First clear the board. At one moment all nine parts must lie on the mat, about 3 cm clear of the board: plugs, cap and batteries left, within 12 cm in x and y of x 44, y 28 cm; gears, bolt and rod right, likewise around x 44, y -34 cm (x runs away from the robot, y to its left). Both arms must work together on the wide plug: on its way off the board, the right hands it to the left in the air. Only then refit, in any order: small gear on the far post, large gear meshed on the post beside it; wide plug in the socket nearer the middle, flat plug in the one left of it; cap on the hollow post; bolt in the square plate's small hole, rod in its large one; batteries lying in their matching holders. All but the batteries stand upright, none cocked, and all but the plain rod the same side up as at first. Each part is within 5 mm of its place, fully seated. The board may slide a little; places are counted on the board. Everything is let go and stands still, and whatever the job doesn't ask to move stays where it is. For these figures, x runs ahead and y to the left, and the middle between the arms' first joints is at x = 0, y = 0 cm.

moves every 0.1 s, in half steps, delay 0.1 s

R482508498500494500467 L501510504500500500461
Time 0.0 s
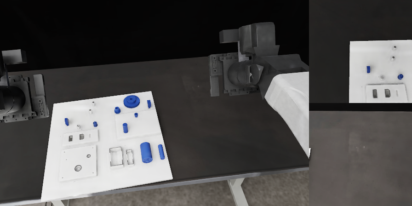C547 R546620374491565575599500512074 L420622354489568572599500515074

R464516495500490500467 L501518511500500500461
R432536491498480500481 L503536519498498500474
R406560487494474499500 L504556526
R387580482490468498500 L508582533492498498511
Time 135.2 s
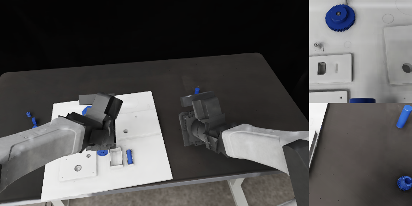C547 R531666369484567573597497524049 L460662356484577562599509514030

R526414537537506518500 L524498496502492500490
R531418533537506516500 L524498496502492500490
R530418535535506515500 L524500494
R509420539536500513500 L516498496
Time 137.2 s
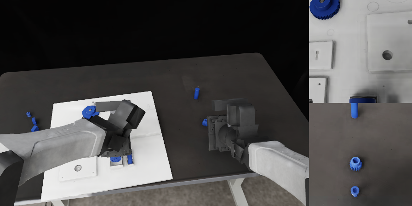C547 R548665365491564577599500512049 L468665353481577561598511516029

R490448541523498506500 L500496502
R494458533518500502500
R496470524514500502500
R499486512508500500500
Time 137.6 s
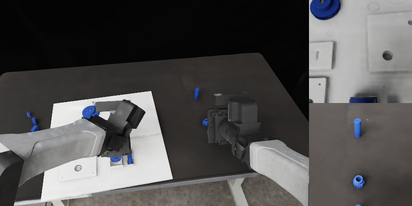C547 R547659369489556582599501513049 L468665353481577561598511517029

R503498503
R502504499
R501508494
R501508494
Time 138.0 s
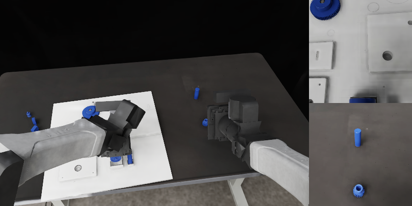C547 R546657371489553584599501513049 L468665353481577561598511517029

R501508494
R501508494
R503508495
R503508495
R501508494
R501508496
R501508494
R501508496
R499508496
R501506496
R500504498
R500504498
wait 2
R497498522500500500487 L500508498
R493494544502500500487 L500518494
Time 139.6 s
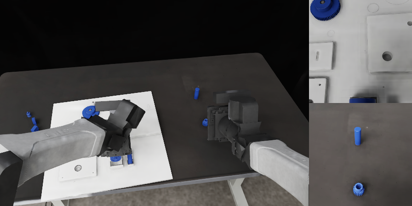C547 R547658370489554584599501513044 L468665353481577561598511517029

R490496574 L496524491
R485484601512500503500 L494532490
R485472601518500502500 L493532488
R485480601520500503500 L492528492
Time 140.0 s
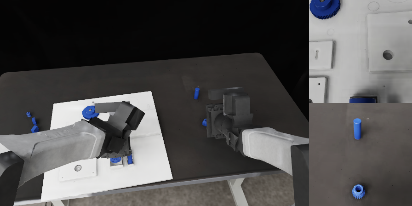C547 R546663377489559580599501513035 L468666353481577561598511517029

R486490597518500502500 L495522497
R487490583516500504500 L495520497500498500490
R490502557514500503500 L501520496
R493504537514500502500 L503522495496500499490
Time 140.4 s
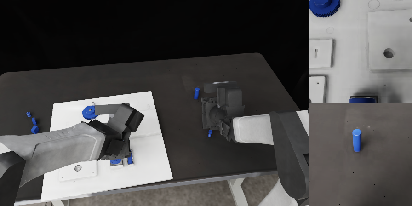C547 R544667386489559580599501513035 L468667353482576562598510517029

R495510528512500501500 L503524495
R495518519508500502500 L500524498
R497520514506500501500 L498526501498498501490
R497512514506500501500 L498526501
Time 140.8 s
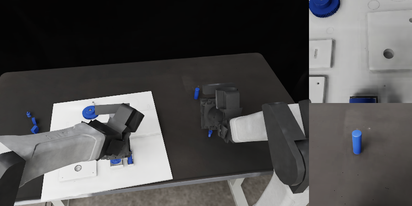C547 R544670389489557581599501513035 L468667353482576562598510517029

R497506514508500502500 L504528501
R497502514508500502500 L508532500494502499490
R497500514508500502500 L504530499500500498490
R497500512506500501500 L498528500507498496490
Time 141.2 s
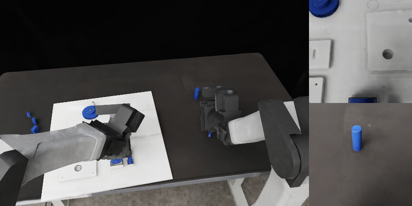C547 R544673389489556582599501513035 L468668354482576562598510517029

R497496512 L499530496510500492490
R497496512 L499528496513500489490
R498496510 L500518498516500487490
R498498510 L500512500518500488490
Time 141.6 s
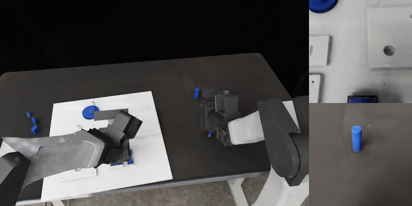C547 R544673389489556582599501513035 L468671353484574565598506517029

R498498510 L500512498510500492490
R498498508 L500512498505500495490
R499496506 L500512498
R497494503 L499512498
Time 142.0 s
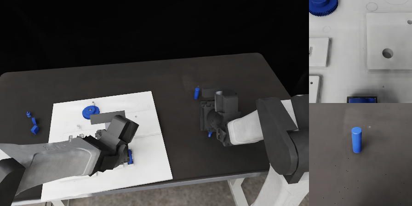C547 R544673390489555583599501513035 L468671353487571569598502517029

R497496503 L499512496
R498496501 L499510496
R498496501 L499510496
R498496501 L499510496
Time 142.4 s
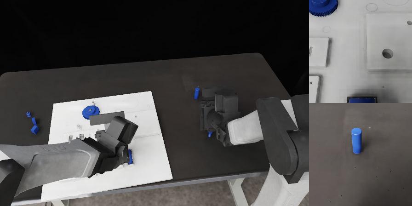C547 R544673390489555583599501513035 L468671353487570570599501517029

L499510496
R500496502 L499510496
L499510496
L501510496
L501510496
L499510498
L499510498
L499510498
L501508496
L501508496
R500498502500500500465 L501508496
R500500500500500500465 L501508496
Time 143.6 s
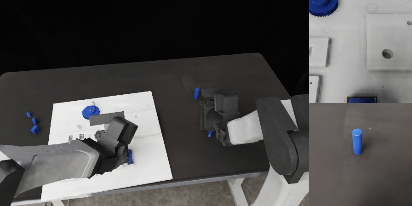C547 R544673390489554583599501513028 L468671353487570570599500517029

R500500500500500500478 L499508496
R500502498500500500489 L499508498
R500502498500500500489 L499508498
R500502498500500500489 L501508496
L501508496
L501508496
L499508498
L499508496
R501472504504500501490 L499506498498500501516
R499442510508500500490 L499502498500500502516
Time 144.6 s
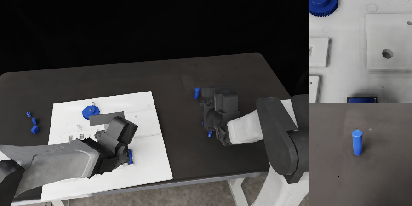C547 R544672391488554583599501513012 L468671353487570570599500517030

R498422516510500501490 L496500499500498502515
R490406516510498501490 L493500496
R481408510 L492500498
R478428497 L494500499
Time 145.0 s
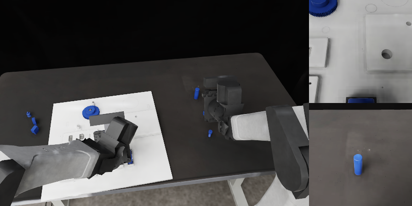C547 R543660394488547587599501513012 L468671353488570571599500517043

R454464495492488500490 L500476494502500500500
R435500496490482499490 L507452489504500499500
R422522497488476499490 L509430488507500496500
R415532501488474499490 L495418488507498496500
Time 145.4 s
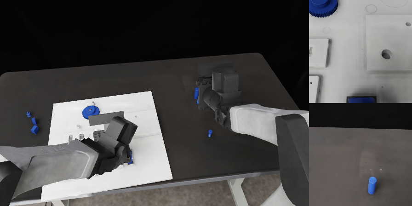C547 R535650395482544588598501520012 L469670353488570571599499517043

R412532506490474498490 L480414491507496498500
R408526512494472499490 L465418491
R434518508496480499490 L471442491
R437510513500478500490 L449458506497496505500
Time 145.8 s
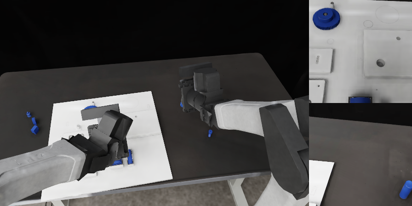C547 R521654396471548583595502532012 L468659352491566574598494518043

R432502516504478501490 L434470516496496507500
R416500524506474501490 L415468526496496507500
R426498516506476501490 L439466522499500506500
R426498516506476501490 L445468523499504506500
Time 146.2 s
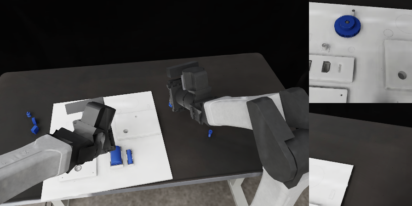C547 R511655397463548579591502541012 L457657355485568572597496524043

R425498518506476501490 L441472528499504506500
R412500523508474502490 L431476534499504506500
R426502516506476501490 L443478531499502506500
R427502512506476500490 L448480534500504506500
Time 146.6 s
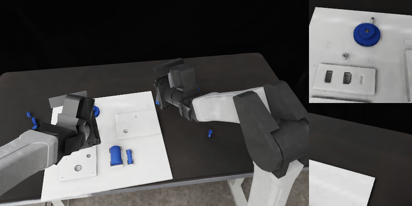C547 R500655400454545576586502551012 L446656358482569570596497527043

R426502516506476500490 L447484540499506504500
R412502521508474500490 L432486547501504504500
R426504514506476501490 L443482539
R427508510504476501490 L447480540503504505500
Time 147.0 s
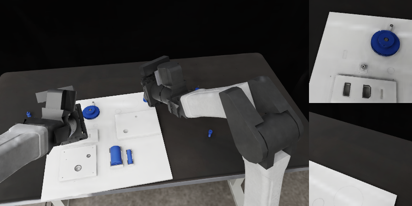C547 R489655402445543572580501560012 L436657362480571568596499529043

R427510512504476501490 L444476543503504503500
R413510517506476500490 L431476553503502503500
R430512509504480499490 L442476541505502503500
R426518506500484498490 L443478539505504505500
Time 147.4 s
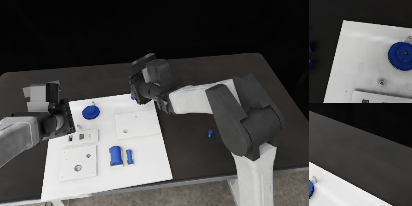C547 R477654405438540567574501568012 L426657367479571567595498532043

R425520510499492498490 L440478541503504505500
R417524518 L428478550503502505500
R438530507 L438476540505502505500
R443538504493500494490 L439480538505502505500
